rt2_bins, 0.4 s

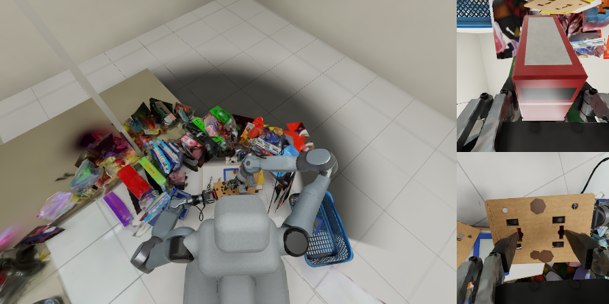R 352 20 327, -14 44 -89, -25 85 46, 66. L 348 74 272, 27 -96 -9, 96 27 0, 50. Camera -85 35 1647, 47 -1 -88, -3 -100 -1

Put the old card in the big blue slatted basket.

0 127 131 121 128 128 128 87 128 128 128 128 128 128 233
